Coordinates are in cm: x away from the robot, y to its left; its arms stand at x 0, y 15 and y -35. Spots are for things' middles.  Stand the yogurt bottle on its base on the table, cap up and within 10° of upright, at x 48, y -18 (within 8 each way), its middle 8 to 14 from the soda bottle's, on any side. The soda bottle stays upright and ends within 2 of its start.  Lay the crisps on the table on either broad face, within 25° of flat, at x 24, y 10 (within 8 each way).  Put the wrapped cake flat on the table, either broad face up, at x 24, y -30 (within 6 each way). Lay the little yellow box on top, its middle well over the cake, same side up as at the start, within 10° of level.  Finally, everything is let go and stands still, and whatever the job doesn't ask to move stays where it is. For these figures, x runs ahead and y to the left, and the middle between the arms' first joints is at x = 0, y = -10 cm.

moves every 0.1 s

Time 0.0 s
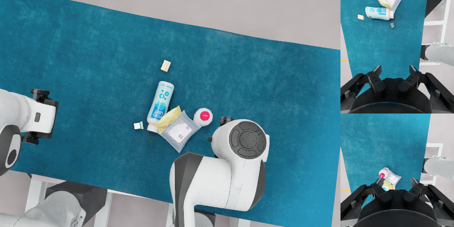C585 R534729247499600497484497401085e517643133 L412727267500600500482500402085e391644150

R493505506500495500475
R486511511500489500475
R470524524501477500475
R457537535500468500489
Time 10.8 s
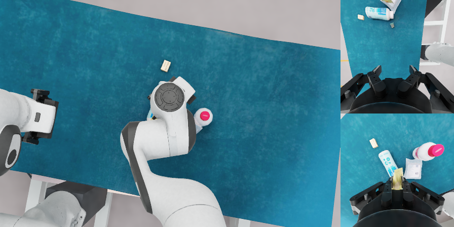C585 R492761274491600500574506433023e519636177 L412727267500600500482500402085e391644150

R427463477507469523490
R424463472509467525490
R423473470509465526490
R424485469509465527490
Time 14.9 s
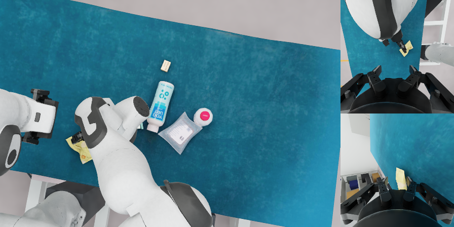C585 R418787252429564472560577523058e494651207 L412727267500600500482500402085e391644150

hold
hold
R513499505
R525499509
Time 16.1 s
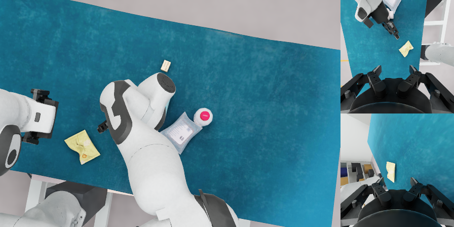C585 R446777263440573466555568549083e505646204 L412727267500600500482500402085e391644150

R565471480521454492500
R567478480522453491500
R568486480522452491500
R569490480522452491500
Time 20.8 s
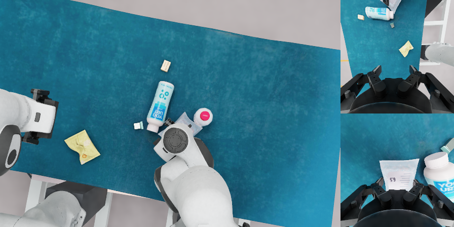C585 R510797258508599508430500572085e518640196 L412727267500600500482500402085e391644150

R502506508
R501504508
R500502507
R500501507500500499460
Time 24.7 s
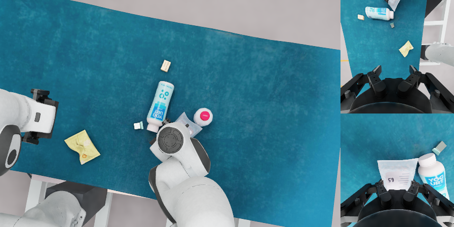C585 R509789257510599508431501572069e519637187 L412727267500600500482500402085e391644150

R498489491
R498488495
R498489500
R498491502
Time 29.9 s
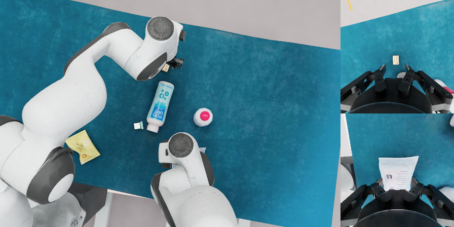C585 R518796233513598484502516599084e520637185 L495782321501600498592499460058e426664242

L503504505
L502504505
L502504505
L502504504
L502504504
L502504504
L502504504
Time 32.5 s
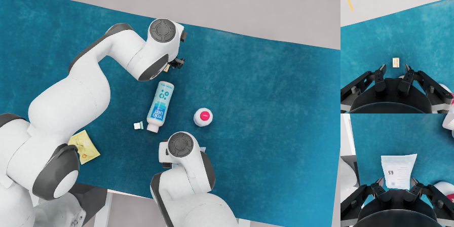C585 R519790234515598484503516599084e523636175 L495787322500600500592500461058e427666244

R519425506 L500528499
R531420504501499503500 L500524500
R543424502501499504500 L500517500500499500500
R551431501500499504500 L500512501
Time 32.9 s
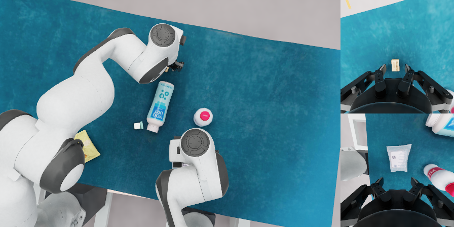C585 R529768236515598485504515599084e528637150 L495795322500600499592500461058e429670246

R562449501500498503500 L500508501
R570465502499497502500 L501506502
R577483502498497501500 L500504501
R582495502497498501500 L500504501
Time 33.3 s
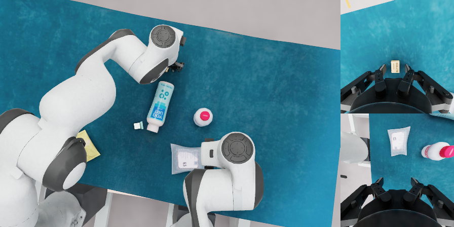C585 R551757235514598488504512599084e529641137 L495797322500600499592500461058e430671247

R579504503496498501500 L500502501
R575510507496498501500
R561513510496497500500
R550514511495497500500
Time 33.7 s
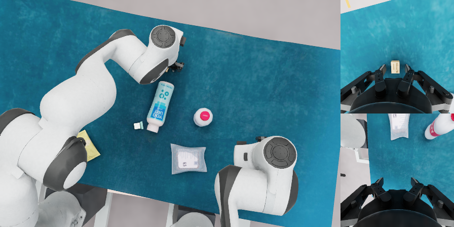C585 R571757233512599488505512599084e529640140 L495798322500600500592500461058e430672247

R537512511495497499500
R529510511496497499500
R520507510497497499500e508494530 L500500500500500500460
R514505509497497500500e507495523 L500500500500500500460
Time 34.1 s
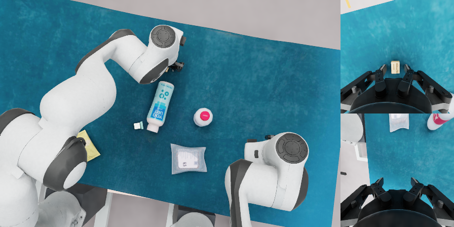C585 R578759234513598486505513599084e531638147 L495798322500600500592500462048e430672247

R509504508498497500500 L500500500500500500460
R506503510498497500500 L500500500500500500460
R505503510498496500500 L500500500500500500475
R504503510498496500500 L499501499500500500479
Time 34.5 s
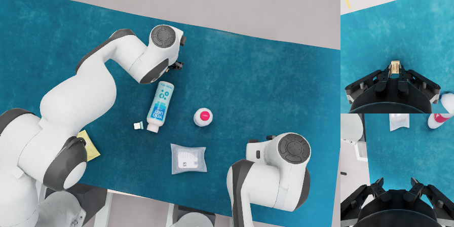C585 R579759234513598486505514599084e531638147 L496798322500600500592500462019e430672247

R505503510498496500500 L499501499500500500481
R505503510498497500500 L499501499500500500481
R505503510498497500500 L499501499500500500481
R505503510498497500500
R505502510498497500500
R505502510498497500500
R504503509498497500500
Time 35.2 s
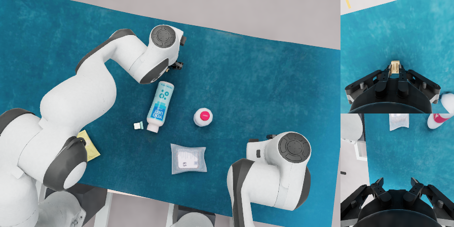C585 R579759234513598486504513599084e532638147 L496798322500600500592500462019e430672247

R504504507498498500500
R503504506498498500500
R503504506498498500500
R503504506498498500500
R503504506498498500500
R503504506498498500500
R503504506498498500500
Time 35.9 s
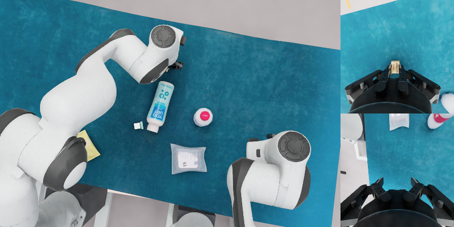C585 R579759235513598486503514599084e532638148 L496798322500600500592500462019e430672247

R503503505
R503502504
R501501503
hold
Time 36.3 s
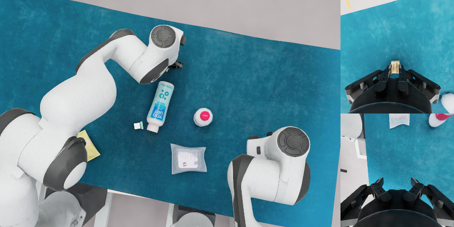C585 R580760236514598484502516599084e532637151 L496798322500600500592500462019e430672247

hold
hold
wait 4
R498500500
hold
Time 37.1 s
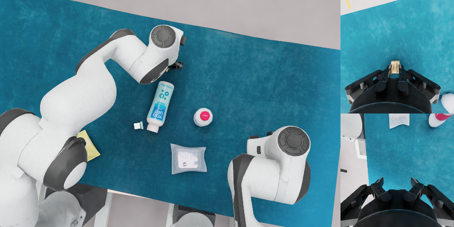C585 R580760236514598484502516599084e532637152 L496798322500600500592500462019e430672247

L499494499
L499487499
L499472499
L499456499
L499444498
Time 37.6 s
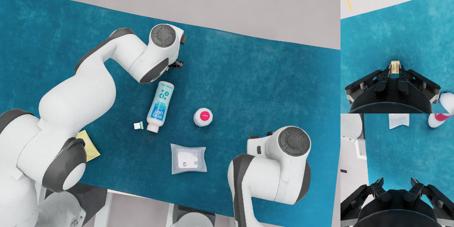C585 R580760236513598484502516599084e532637152 L496794323500600501592500462019e429670246

L498436496
L499442494
L500451491497500500490
L501467489496500499490
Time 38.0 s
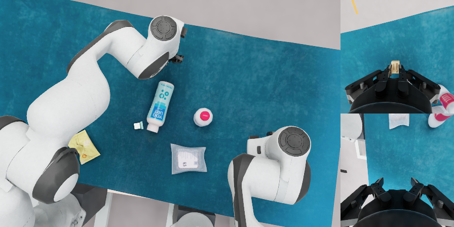C585 R580760236513598484502516599084e532637152 L495781325499600503593502462019e428664242

L501480489496500499490
L502487489496500498490
L502490490496501498490
L502489490496501498490
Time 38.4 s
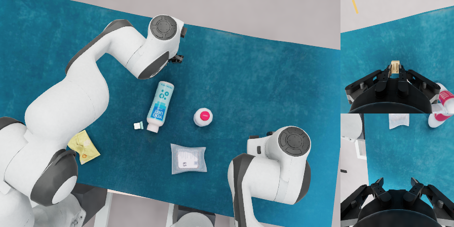C585 R580760236513598484502516599084e532637152 L495780324498600502593502462019e427663241

L503488492497501498490
L503487492497501498490
L503487493497501498490
L503487493497501498490
L503487493497501498490
L503487493497501498490
L503487493497501498490
L502488493497501499490
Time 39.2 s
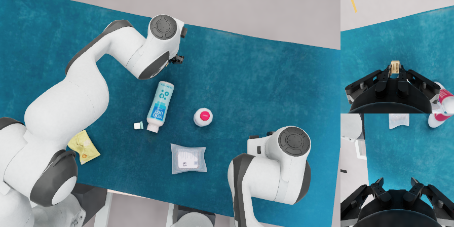C585 R580760236513598484502515599084e532637152 L496779323499600501593501463019e427663241

L500489495
L499493498
L499497499
hold
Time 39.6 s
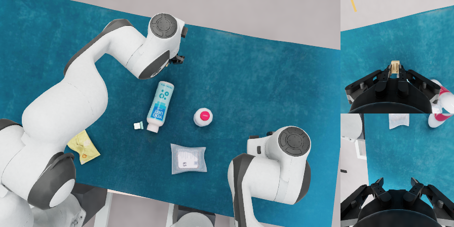C585 R580760236513598484502515599084e532637152 L496777322499600500593501463019e427662240

hold
hold
hold
hold
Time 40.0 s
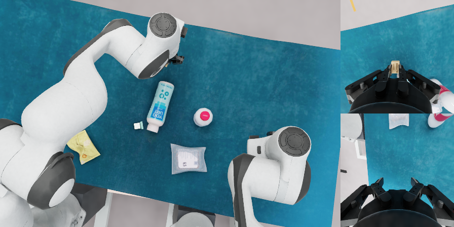C585 R580760236513598485502515599084e532637152 L495777322500600499593500462019e427662240

hold
hold
hold
L503491489
L505482478500501500490
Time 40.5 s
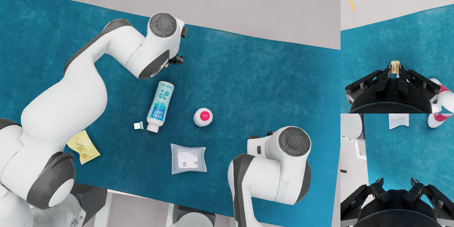C585 R580760236513598485502515599084e532637152 L496776321500600499592500462019e426661239

L509465459
L511451443501502500490
L511446431
L510447424502501502490
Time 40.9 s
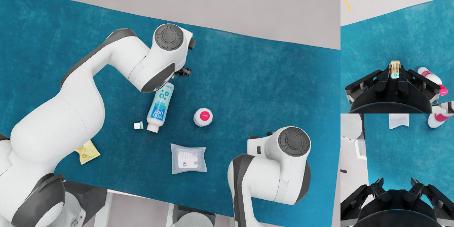C585 R580760236513598485502515599084e532637152 L502764307502600498591498458019e424653230

L509459419502500502490
L509470418502500502490
L510485417
L511495417502499501490
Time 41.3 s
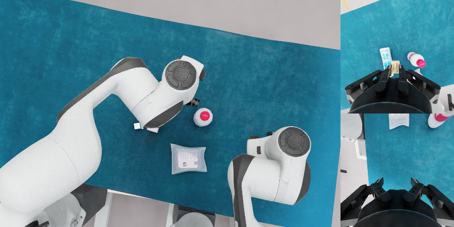C585 R580760236513598485502515599084e532637152 L507754281500600497589499454019e421644215

L512507419502499500490
L514515423503500499490
L514527428503499499490
L514536432503499499490
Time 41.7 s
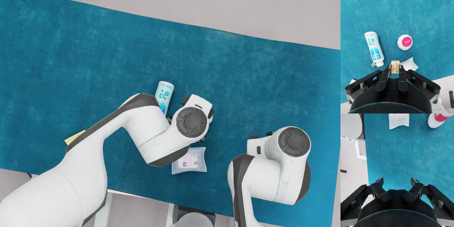C585 R580760236513598485502515599084e532637152 L512759256499600497588500452019e421641206

L514545437502499499490
L514551441503499499490
L513550453503499499490
L514550463
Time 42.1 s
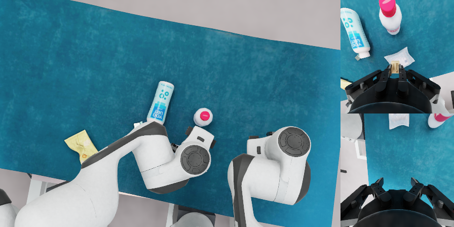C585 R580760236513598485502515599084e532637152 L514773237499600498587500451019e424642205

L513544479
L512539491
L510532500
L509527505
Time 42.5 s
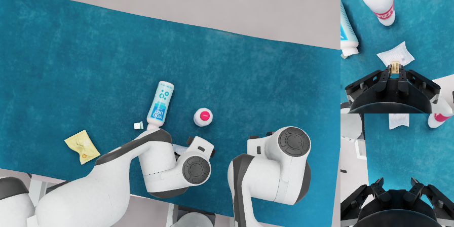C585 R580760236513598485502515599084e532637152 L515783231499600497587500451019e429645208

L508522506502499499490
L509518506503499499490
L510514505503499498490
L511512505503498498490
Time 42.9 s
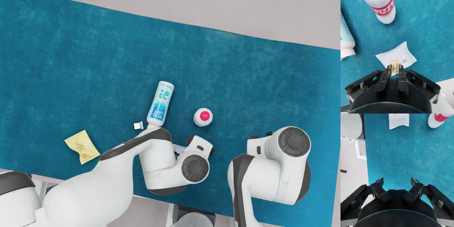C585 R580760236513598485502515599084e532637152 L514787232499600497587500450019e431646211

L510509505503498498490
L509508505503498499490
L509507505502499499534
L509506504502499499534
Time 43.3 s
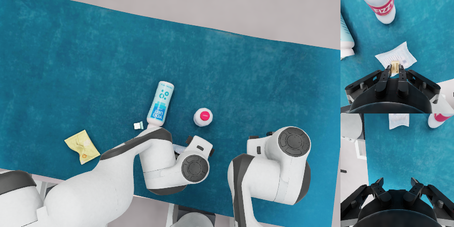C585 R580760236513598485502515599084e532637152 L514787232499600498587500451025e432646211

L510506504502499499534
L510506504502499499523
L510506504502499499511
L510506504
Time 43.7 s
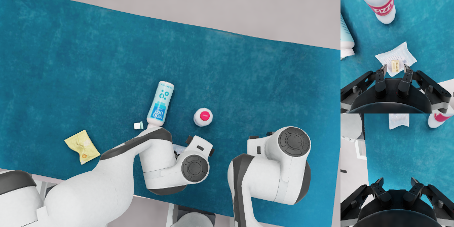C585 R580760236513598485502515599084e532637152 L514787232499600498587500451053e432647211

L510506504
L509506504
L507505503
L505503502
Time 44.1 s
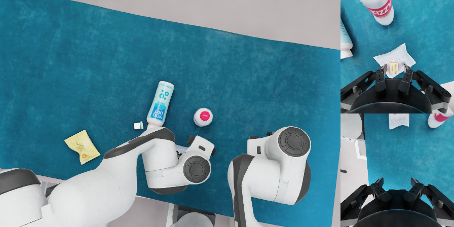C585 R580760236513598485502515599084e532637152 L516789232499600499587500451053e433648212

L503501502
L502500502
L501499502
L501500502
hold
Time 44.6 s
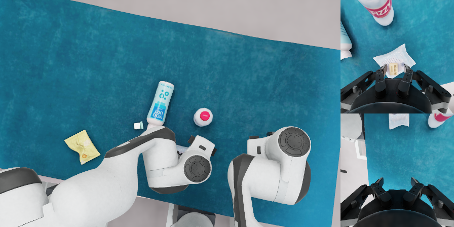C585 R580760236513598485502515599084e532637152 L517789232500600499587500451053e433648212

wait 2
L501485501
L501471501
L486461515502497499532
L470453527504495499532
L449454543506492498530
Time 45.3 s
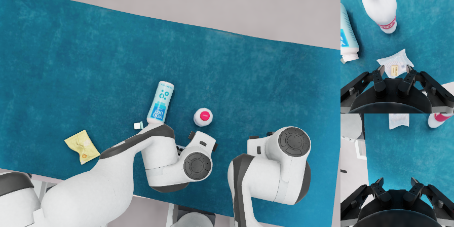C585 R580760236513598485502515599084e532637152 L517782238502600502589499455074e430645209

L433458553507491498518
L422464557508490498506
L420468557508490497500
L429477549507491496500
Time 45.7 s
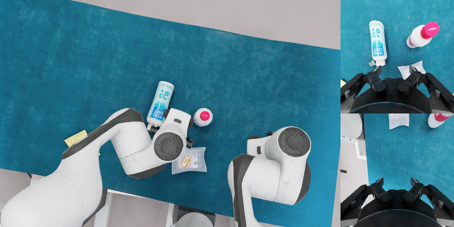C585 R580760236513598485502515599084e532637152 L499772259503599511594501466085e419640204

L437486542507493497500
L457502525504496498500
L473515512
L486520503
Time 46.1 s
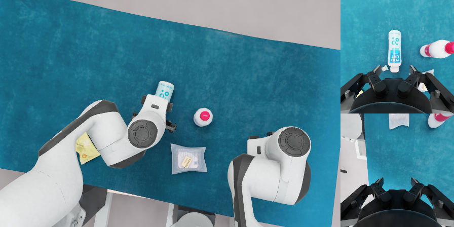C585 R580760236513598485502515599084e532637152 L487772269505599516596500471085e414638202

L493521499
L496515498
L495510499
L495504500
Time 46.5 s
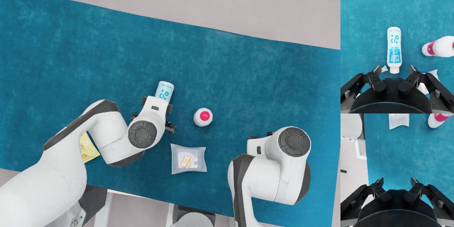C585 R580760236513598485502515599084e532637152 L487776268505599516595500470085e416639205

L495501501
L495500501
L495500501
L494500501
L494500501
L495500501
L495500500
L496500500
L496500500
L496500500
L496500500
L496500500
L496500500
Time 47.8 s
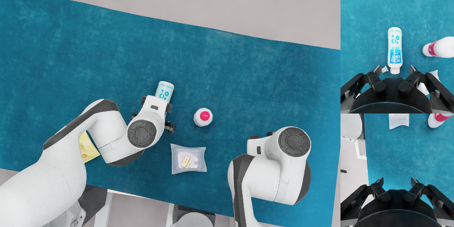C585 R580760236513598485502515599084e532637152 L487776269505599516596500471085e416639206

L496500499
L497500498
L498500497
L499499497
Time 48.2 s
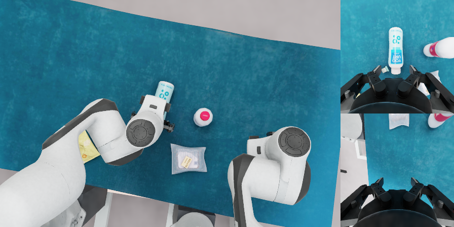C585 R580760236513598485502515599084e532637152 L486777269505599516596500471085e416639206

L500499497
L500499497
L500498497
L500498497
L500498498
L500498498
L500508499
L500517501
L501527503
L501536505
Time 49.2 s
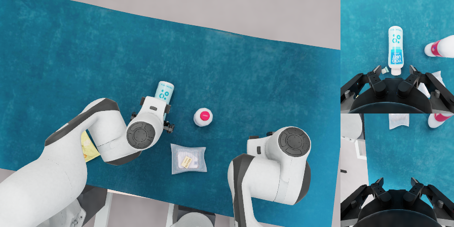C585 R580760236513598485502515599084e532637152 L486780269505598517595501470085e417640208

L502536506
L503533507
L506526507499500500500
L508520508
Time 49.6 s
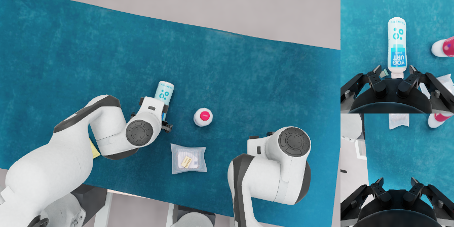C585 R580760236513598485502515599084e532637152 L484790270505599516595500470085e421644216

L508514507
L508511507
L507508507
L506507507
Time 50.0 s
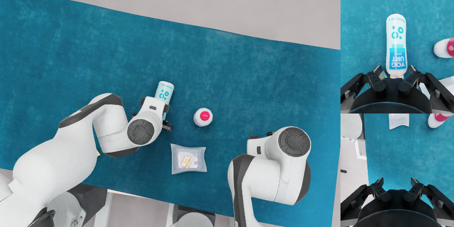C585 R580760236513598485502515599084e532637152 L485793270505599516595500470085e423646218

L506505506
L506504506
L506503505501500500460
L506503505501500500460
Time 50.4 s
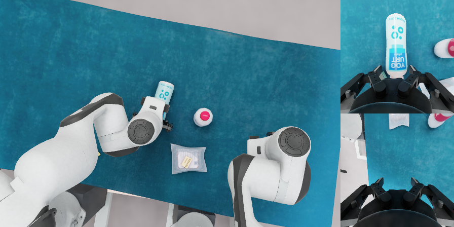C585 R580760236513598485502515599084e532637152 L485793270506599516595499470075e423646219

L505502505501500500460
L505503505500500501460
L504503505500500501460
L504503505500500501460
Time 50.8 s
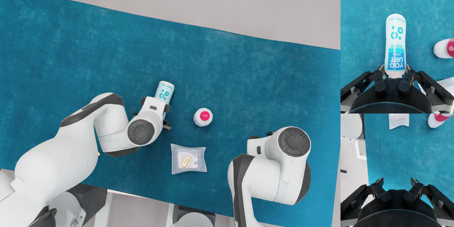C585 R580760236513598485502515599084e532637152 L485793270506599516595499470062e423646219

L504503505500500501460
L504503505
L504503505
L504503505
L503503504
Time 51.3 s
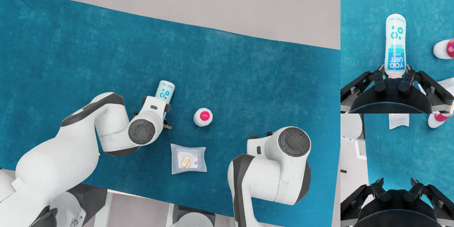C585 R580760236513598485502515599084e532637152 L486793271506598516595500470061e424646219

L502503503
L501503501
L500503500
L499503500
L499503499
L499503499
L499503499
L499503499
L499503499
L499503499
L499503499
L499503499
L499503499
L499494499
L499484499
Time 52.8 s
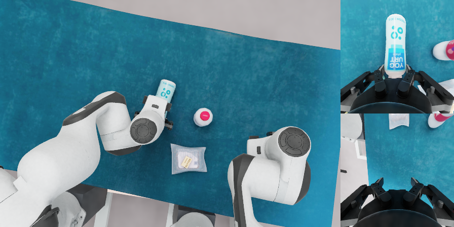C585 R580760236513598485502515599084e532637152 L487793272505598517595500470062e424646219

L499467499
L498450499
L497443499
L494441500503502499490
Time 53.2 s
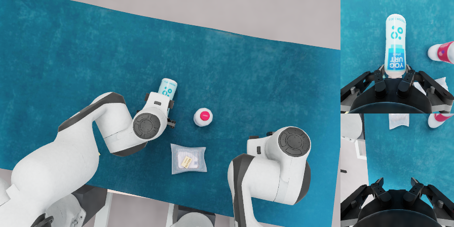C585 R580760236513598485502515599084e532637152 L489786272505599514596500471061e422644216

L492453499503502499490
L490467497503502500490
L489479494
L488486493
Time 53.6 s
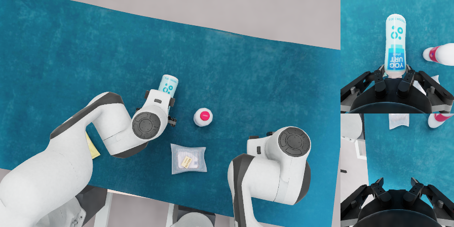C585 R580760236513598485502515599084e532637152 L489780273505599515596500471061e419642211

L489487493
L490486494
L491486495
L491485495
